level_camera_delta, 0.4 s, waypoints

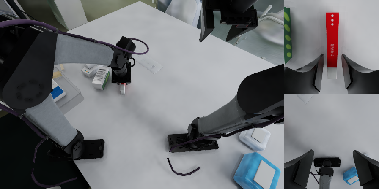R 246 234 372, -2 89 46, 100 0 5, 87. L -87 514 391, -2 89 45, 100 1 3, 38. Camera 552, 2 85 53, 100 -3 0

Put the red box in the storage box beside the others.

R500500500 L499500500500500500493
